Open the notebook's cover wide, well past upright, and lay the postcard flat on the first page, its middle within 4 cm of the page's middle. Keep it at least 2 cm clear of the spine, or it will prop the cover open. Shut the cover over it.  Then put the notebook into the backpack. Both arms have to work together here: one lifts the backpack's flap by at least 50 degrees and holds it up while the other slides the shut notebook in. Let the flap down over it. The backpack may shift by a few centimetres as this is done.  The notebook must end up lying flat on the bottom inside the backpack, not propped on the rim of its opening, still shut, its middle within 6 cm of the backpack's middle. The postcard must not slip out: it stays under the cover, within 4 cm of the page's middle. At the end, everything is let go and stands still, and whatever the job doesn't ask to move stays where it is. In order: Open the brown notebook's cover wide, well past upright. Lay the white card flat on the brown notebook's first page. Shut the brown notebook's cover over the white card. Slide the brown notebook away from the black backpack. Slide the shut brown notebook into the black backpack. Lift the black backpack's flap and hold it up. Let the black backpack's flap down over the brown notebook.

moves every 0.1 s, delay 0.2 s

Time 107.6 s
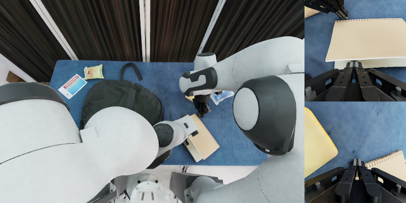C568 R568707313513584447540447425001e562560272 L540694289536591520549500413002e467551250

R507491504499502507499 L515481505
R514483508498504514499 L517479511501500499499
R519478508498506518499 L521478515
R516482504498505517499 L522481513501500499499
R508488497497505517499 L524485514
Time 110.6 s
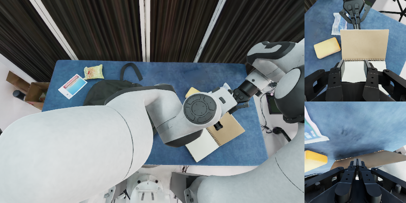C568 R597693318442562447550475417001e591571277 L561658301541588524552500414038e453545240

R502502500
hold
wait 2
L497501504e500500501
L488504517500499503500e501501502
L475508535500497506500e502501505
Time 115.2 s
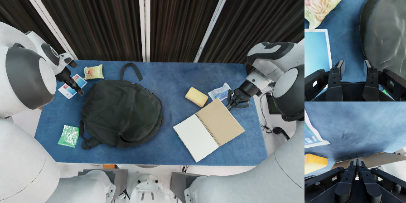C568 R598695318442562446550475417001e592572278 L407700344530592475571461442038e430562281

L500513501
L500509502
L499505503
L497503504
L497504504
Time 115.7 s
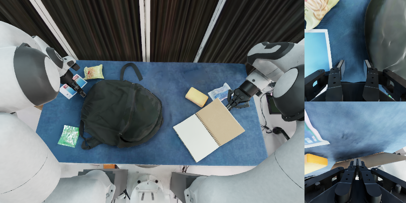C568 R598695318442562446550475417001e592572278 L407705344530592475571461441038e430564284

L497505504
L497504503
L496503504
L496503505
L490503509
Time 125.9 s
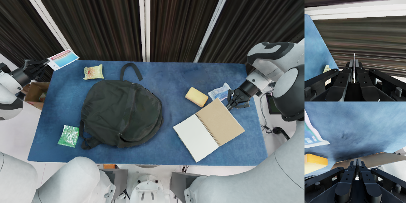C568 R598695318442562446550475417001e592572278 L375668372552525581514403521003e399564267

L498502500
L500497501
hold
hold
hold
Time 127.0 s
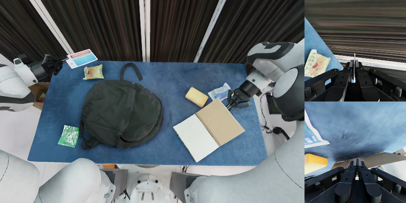C568 R598695318442562446550475417002e592572278 L405670377570530565521405521003e406562270

L610502480495526509497e530493504
L644504449497541513497e539492501
L628502460497532511497e537493502
L619499455502527515497e542490494
L609500417506540515497e535491488
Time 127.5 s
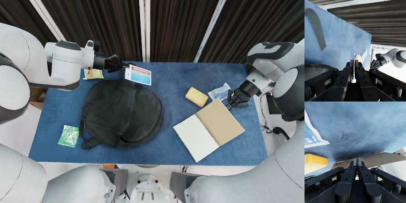C568 R598695318442562446550475417002e592572278 L482671365587549507548413508003e425558274

L597501431502531512497e531494492
L596496435509524513497e536492484
L573499413512534510497e528492481
L596497380513540513497e535492475
L585491396517530510497e533491470
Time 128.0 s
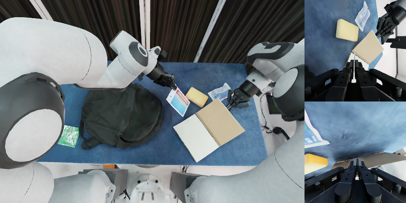C568 R598695318442562446550475417002e592572278 L533671330566568469559427466003e445554269

L540495429512522505497e516494478
L513501467506513502497e506499493
L506501489503505501497e502500500
hold
L499500503
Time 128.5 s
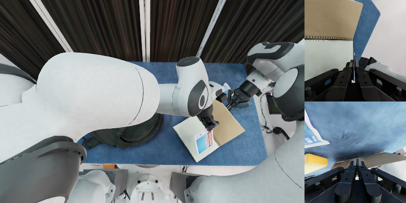C568 R598695318442562446550475417002e592572278 L562669288541582459543443430003e456551259

hold
hold
hold
hold
hold
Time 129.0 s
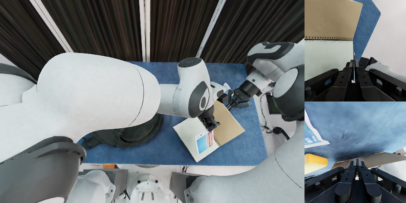C568 R598695318442562446550475417002e592572278 L563669288540582460543444429003e456551259

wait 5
L500515502
L499530503499499499497
L499532503
L499518502
L501504501
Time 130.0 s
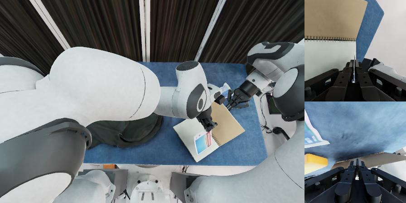C568 R598695318442562446550475417002e592572278 L563676289541582460544443430003e457553265

L501505499
L498509500
L498507501500500501535
L500502500501500500535
L501500500501500500532
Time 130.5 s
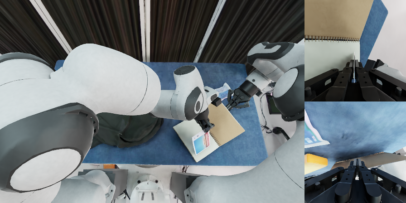C568 R598695318442562446550475417002e592572278 L563681289541582460544443430005e458556269

L500500500500500500523
L498500500500500500514
L499500500
hold
hold
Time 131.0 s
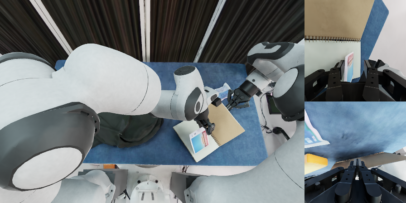C568 R598695318442562446550475417002e592572278 L563681289541582460544444430038e458556270

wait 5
L500502499
L501504498
L498510504
L495514510
L493517513
L495516512
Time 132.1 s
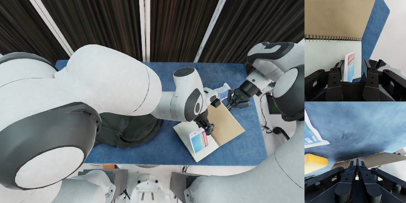C568 R598695318442562446550475417002e592572278 L562683290541582460544444430038e458557271

L496515510
L495516510
L496516509
L497517509
L497517508
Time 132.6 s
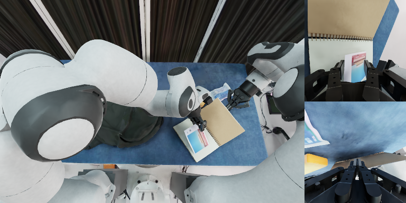C568 R598695318442562446550475417002e592572278 L559690295542582460544444430038e458561277

L497518508
L497518507
L498518506
L497511507
L496504509
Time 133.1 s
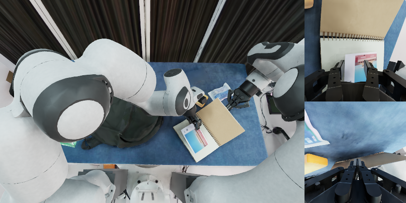C568 R598695318442562446550475417002e592572278 L556700299541582460544444430038e459567283

L495497512
L493495512
L494481510
L496469506
L501468496506499500490
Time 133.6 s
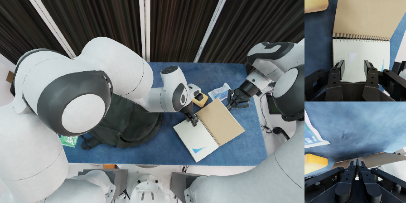C568 R598695318442562446550475417002e592572278 L553701304542582461544444430038e458567284

L504479488513497500490
L506487482517495500484
L507485484517495499491
L507482487516496499484
L505484487516496499491
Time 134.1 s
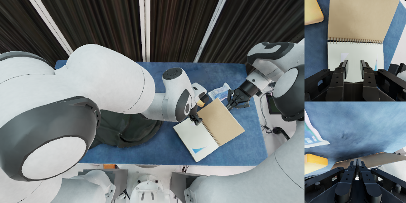C568 R598695318442562446550475417002e592572278 L555688301543588478546458422022e458557270

L506484486516496499484
L506484486516495499491
L504491492509497499494
L501498497
L499502505
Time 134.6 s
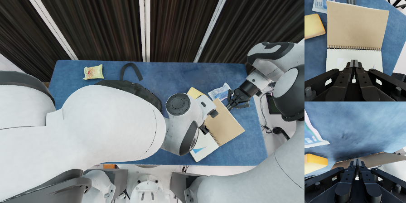C568 R598695318442562446550475417002e592572278 L558679294546589507551480416002e460550254

L501501502
L503500497
L501501498
hold
hold
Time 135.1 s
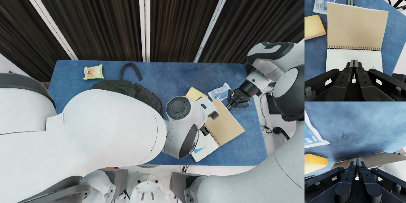C568 R598695318442562446550475417002e592572278 L558679294546589507551480416002e460550253

hold
hold
hold
R490491494
R479482488
R481483490
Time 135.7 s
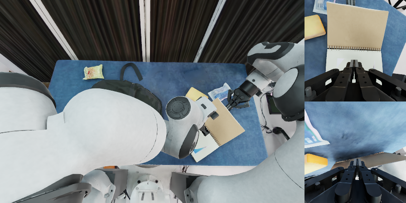C568 R598694318442562446550475417002e591572278 L558679294546589507551480416002e460550254

R481489490
R477494486
R480495487
R479492488
R477493486
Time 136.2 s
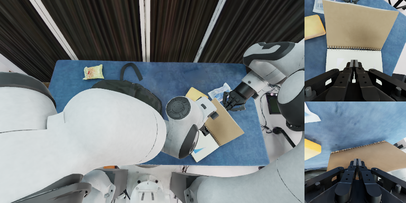C568 R587688312442561446550474417002e586564272 L558679294546589507551480416002e460550254

R481496486
R479496488
R476494487
R480496487
R481500488 L496502498501500501499
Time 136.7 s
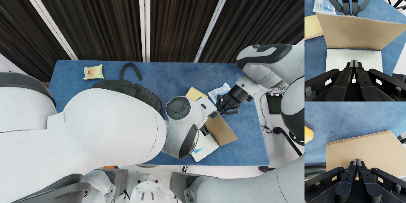C568 R577685306442561446550474417002e581558266 L558679294546589507551480416002e460550254

R481503489 L492505495502500502499
R482504488 L489507493503500502499
R488502493 L489507493503500502499
R503492503 L486510492504500503499
R512486507 L483513490505500503499
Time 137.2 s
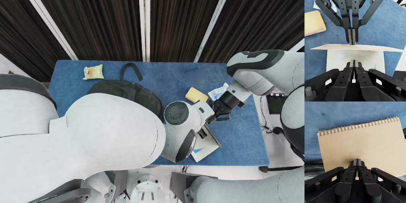C568 R567686300443561446550474418002e578555262 L555682292544589510551484416002e461550252

R518489503498503501514 L485511490504499504499
R519497496495506502500 L488509494502500505499
R518504491494507503496 L493505496500500505499
R518503495495507503490 L492505495500500505499
R517499497496507503491 L490508496500500506499
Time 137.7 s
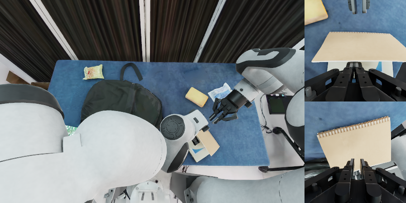C568 R573682300439559447546472416014e579555261 L548687288538591515552492415002e464550249

R516500495495508503500 L491507495500500506499
R517502494495508503500 L492507495500500506499
R517502495495507503500 L491507496500500506499
R523501493493510504500 L490510495498500508499
R530502491491513505500 L490512495497500509499
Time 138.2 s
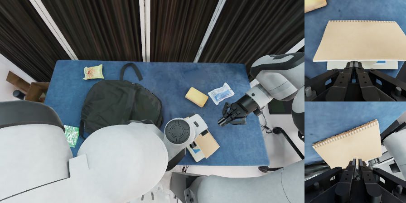C568 R583684297428551452535466413007e587559264 L543692285528595514552497415002e467550243

R523503493495510504500 L495508498498500506499
R520502495495508504507 L497507498498500505499
R515499496494508503507 L495509497496500506499
R521501495494509504505 L495510497496499507499
R515502495497506502500 L499504500498499503499
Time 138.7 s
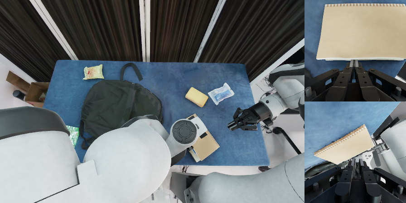C568 R594684293418541460522458412009e595564267 L540697283518598511552500415002e469550241

R509500498498504502500 L498503499499500502499
R506499500497503501500 L497503498498500502499
R511500497497505502500 L497504498498500503499
R511501497498504502500 L499503499
R507500498498503502500 L500503500499500501499
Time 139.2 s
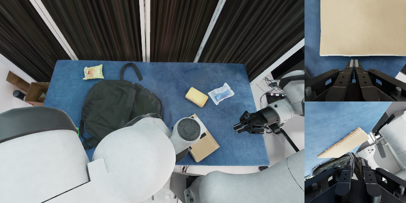C568 R601685291412535467514452413014e601568268 L537701281510599506553500415002e472551242

R506500499498503501500 L499503499499500501499
R506501499498503501500 L499502499499500502499
R508500498498503501500 L499502499
R505500499 L500501500499500501499
R502500501
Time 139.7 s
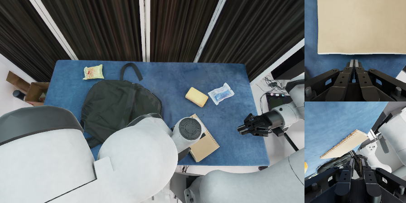C568 R605686289410532471510449415014e604571268 L536703281507600505552500415002e473552242

hold
L502498500
hold
hold
R514501496496507503506 L500506497499500502540
